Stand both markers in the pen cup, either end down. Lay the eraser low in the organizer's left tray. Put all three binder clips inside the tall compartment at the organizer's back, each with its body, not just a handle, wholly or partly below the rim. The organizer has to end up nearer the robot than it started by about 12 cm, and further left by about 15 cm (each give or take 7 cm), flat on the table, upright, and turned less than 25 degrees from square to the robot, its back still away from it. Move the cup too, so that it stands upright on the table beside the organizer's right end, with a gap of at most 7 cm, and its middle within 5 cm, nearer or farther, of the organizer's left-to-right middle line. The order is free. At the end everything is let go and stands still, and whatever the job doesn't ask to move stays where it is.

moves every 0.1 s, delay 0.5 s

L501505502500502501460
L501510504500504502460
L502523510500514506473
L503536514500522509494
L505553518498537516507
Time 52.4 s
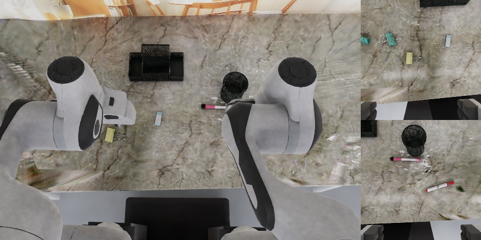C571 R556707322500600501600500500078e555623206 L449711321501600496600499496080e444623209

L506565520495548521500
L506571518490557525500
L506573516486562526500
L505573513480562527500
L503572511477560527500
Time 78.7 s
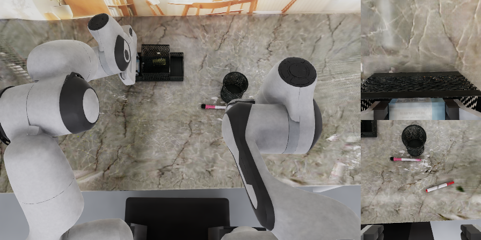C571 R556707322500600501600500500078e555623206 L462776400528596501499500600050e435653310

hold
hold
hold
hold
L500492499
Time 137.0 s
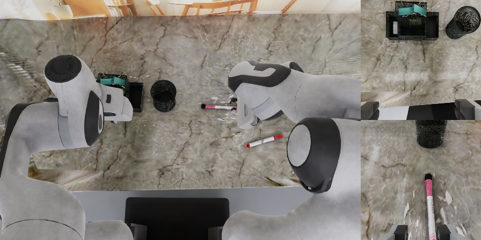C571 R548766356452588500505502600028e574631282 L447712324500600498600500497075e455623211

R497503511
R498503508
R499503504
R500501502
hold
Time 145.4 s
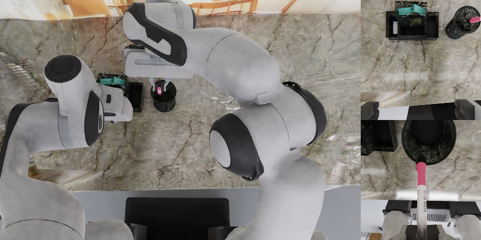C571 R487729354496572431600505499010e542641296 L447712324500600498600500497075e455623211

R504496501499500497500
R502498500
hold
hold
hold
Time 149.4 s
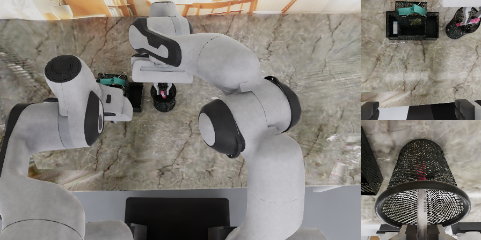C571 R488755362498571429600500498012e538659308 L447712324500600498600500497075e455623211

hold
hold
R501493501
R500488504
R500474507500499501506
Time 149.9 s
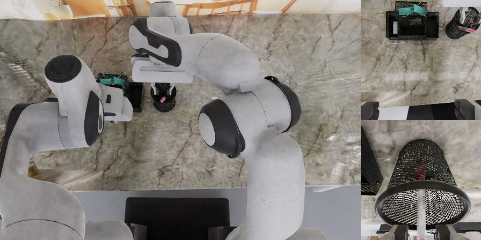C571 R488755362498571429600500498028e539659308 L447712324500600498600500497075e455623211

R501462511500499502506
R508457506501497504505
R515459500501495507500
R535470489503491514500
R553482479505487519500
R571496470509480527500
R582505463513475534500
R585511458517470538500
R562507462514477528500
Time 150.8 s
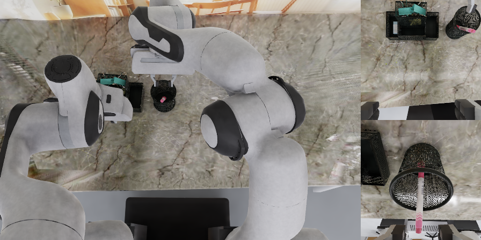C571 R490746365498573432600505502032e541654306 L447712324500600498600500497075e455623211

R556507462516477528500
R533502470513483521500
R537506470516478524500
R529503476514482520500
R539507475517478524500
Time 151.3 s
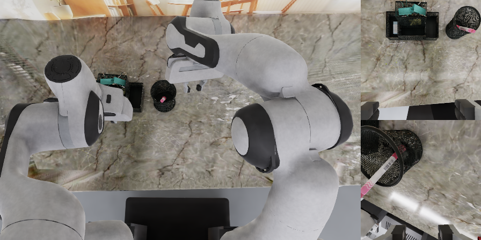C571 R513747361489579440589535530032e553641297 L447712324500600498600500497075e455623211

R532504479514482520500
R541507478518478522500
R532505481516482518500
R539507480519479521500
R531505482516482517500
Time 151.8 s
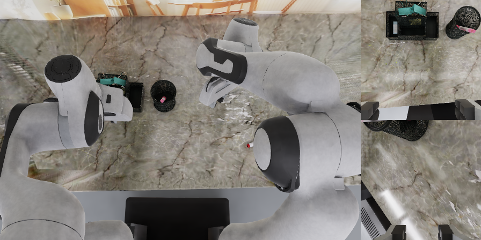C571 R534752351479585452560550563032e561631285 L447712324500600498600500497075e455623211

R540508480520479519500
R529505485516484514500
R538507483519481516500
R527504487515486512500
R534506485517484513500
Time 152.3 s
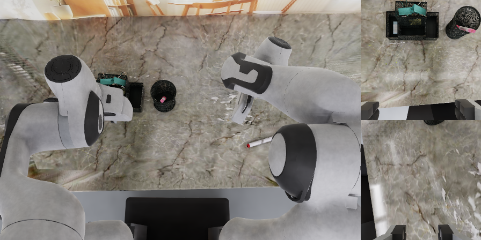C571 R548756345471588462530546584032e565627279 L447712324500600498600500497075e455623211

R541509484518483513500
R544510483518483512500
R546511484516486511500
R538511487513490509500
R530510491510492508500
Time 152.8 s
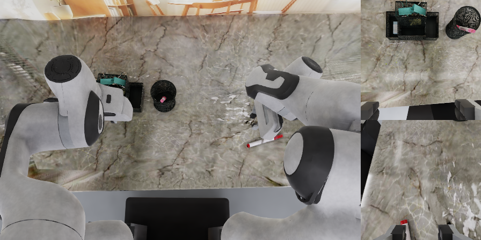C571 R565762339461588473496527596032e572626275 L447712324500600498600500497075e455623211

R518509496507495506500
R510507500505498504500
R503505503503500503500
R500503505502501503500
R498502505501502503500
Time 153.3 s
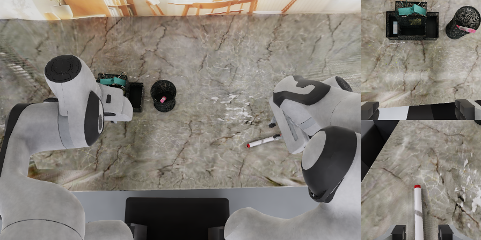C571 R582765331455588482474507596032e578627272 L447712324500600498600500497075e455623211

R498501505501502502500
R499501505501502502500
R499501505501502502500
R499501505501502502500
R499501504
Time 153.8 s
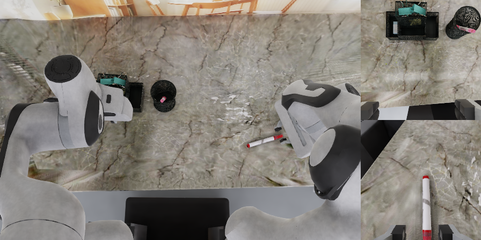C571 R586767329454587484469501595032e581627272 L447712324500600498600500497075e455623211

R500501504
R499501503
R499500503
R499500502
hold
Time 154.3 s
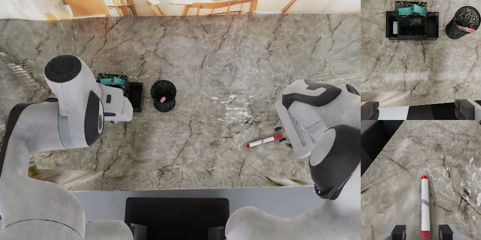C571 R586767330453587485470500595032e581628272 L447712324500600498600500497075e455623211

hold
hold
hold
R499505499
R499510499
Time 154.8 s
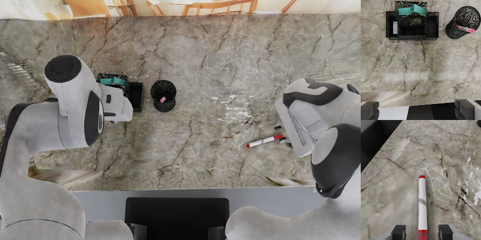C571 R586767331452587485470500595032e582628273 L447712324500600498600500497075e455623211

R499519499
R498527500
R498530500
R499530500
R500525501
R501520502
R502514502
R502510501
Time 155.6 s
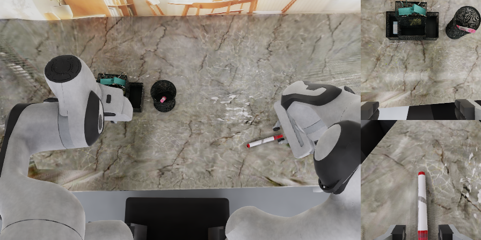C571 R586772331452587486471499596032e584630275 L447712324500600498600500497075e455623211

R503506500
R503504499
R503503499
R503502499
R503502499
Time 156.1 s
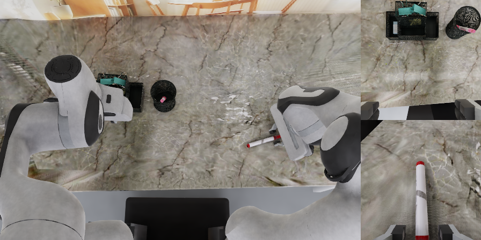C571 R585780331451586487472499596032e589635279 L447712324500600498600500497075e455623211

R503502498
R502502498
hold
hold
hold
hold
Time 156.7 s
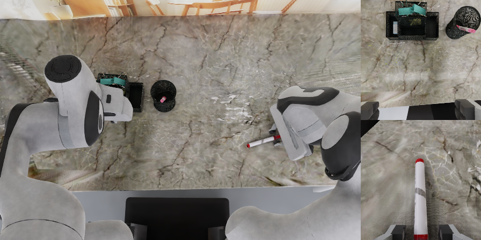C571 R585781331451586486471499596032e590636280 L447712324500600498600500497075e455623211

hold
R500500500500501500495
R500500500500501500495
R500500500500501500491
R499500500500501500491
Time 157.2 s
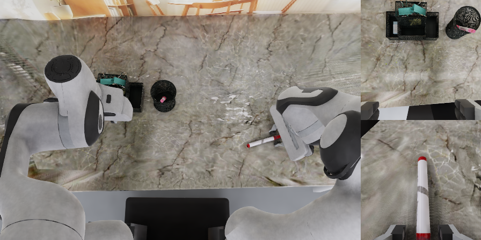C571 R585781331452587485470500595032e589636281 L447712324500600498600500497075e455623211

R499500500499501500491
R499500500499501500494
R499500500499501500495
R499499500500501500495
R499493500500500500506
R499487500
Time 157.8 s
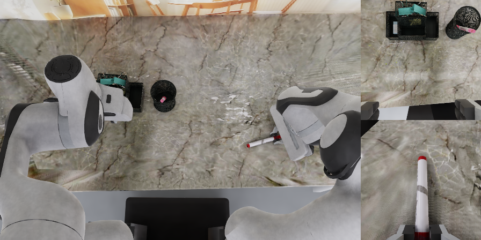C571 R585781331452587485470499595014e589636281 L447712324500600498600500497075e455623211

R494471501496505499500
R489455502492509498500
R470438506485517496500
R453428509479524493500
R436428511474531489500
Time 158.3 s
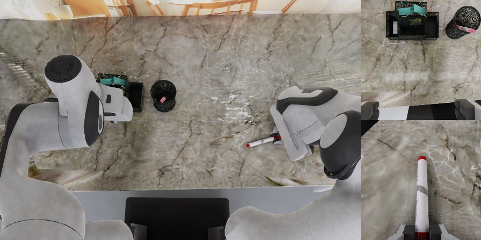C571 R586781331452587485470500596014e588636280 L447712324500600498600500497075e455623211

R447445506480525491500
R444451504477528490500
R463467498483521493500
R458469499479527491500
R469475500484521493500
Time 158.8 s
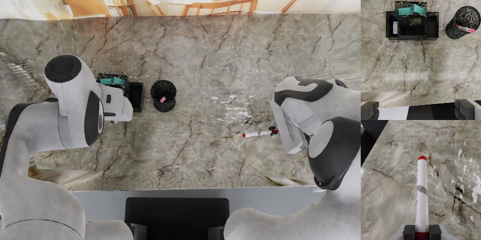C571 R579768334453586480489517598014e581630277 L447712324500600498600500497075e455623211

R457470504479527490500
R466474503483521493500
R456470506479527489500
R466475504484521492500
R455471507478527488500
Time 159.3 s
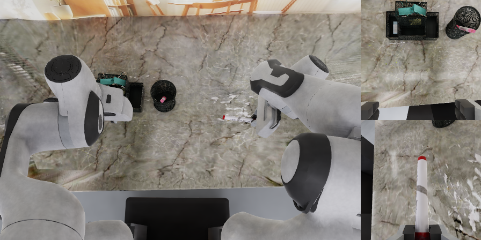C571 R561755338456586472523540588014e568624272 L447712324500600498600500497075e455623211

R448469508474532484500
R456472507478526487500
R448471509476529484500
R443472511473533481500
R454478509477527485500
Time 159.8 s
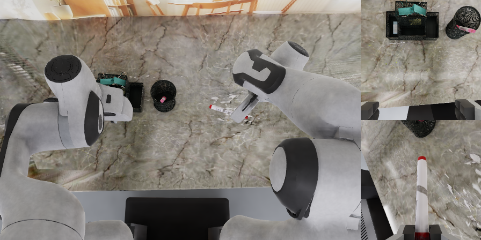C571 R547749342458584465553554565014e564624272 L447712324500600498600500497075e455623211

R446477512475529483500
R439475514473532480500
R430472517470535476500
R426473518472532477500
R428475518474528479500
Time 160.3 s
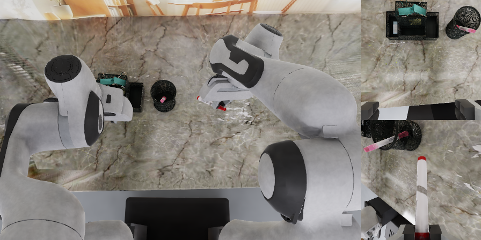C571 R530740345461581457582552523014e559624274 L447712324500600498600500497075e455623211

R437480517478523484500
R446483516482519487500
R456489514486514491500
R464492512488510494500
R474496508491507497500
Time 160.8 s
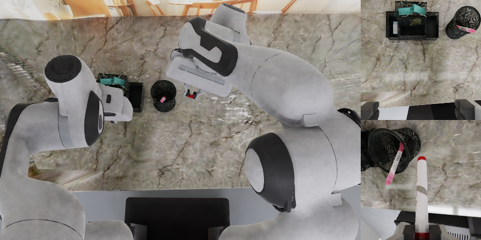C571 R510733350464578448593529477014e555627279 L447712324500600498600500497075e455623211

R483499505493504499500
R491498503494502500500
R495495501495501501500
R497493500496500501500
R497492499497500502500
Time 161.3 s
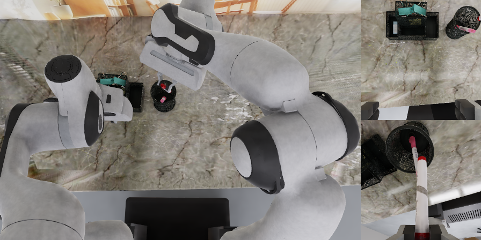C571 R490728356465574443587504452014e550633288 L447712324500600498600500497075e455623211

R497492499
R498492498
R498493499
R498495499
R499498499
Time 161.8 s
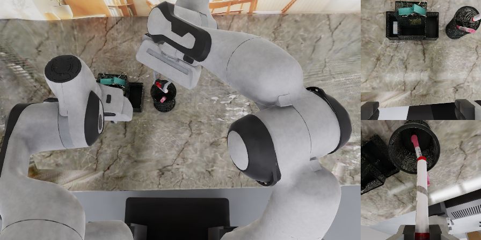C571 R486730357464572441585500448014e550636292 L447712324500600498600500497075e455623211

hold
hold
hold
R501506501
R502511503
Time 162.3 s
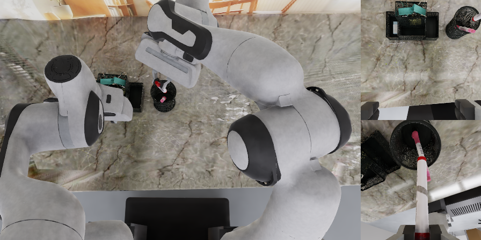C571 R486728357463571440586500448014e550636292 L447712324500600498600500497075e455623211

R504525506
R506539511
R508549515
R508555517503499500500
R507552516503498500500
R506547515504497499500
R504538514504497499500
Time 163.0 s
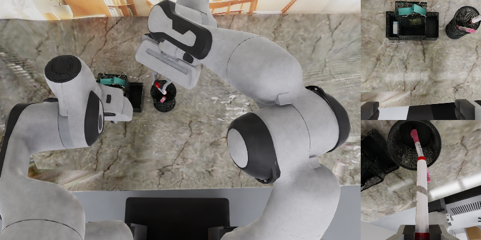C571 R486731357463569438585499448014e550638294 L447712324500600498600500497075e455623211

R503531513505497499500
R502522511505497499500
R502516509505497499500
R502511508505497499500
R502507507505497499500
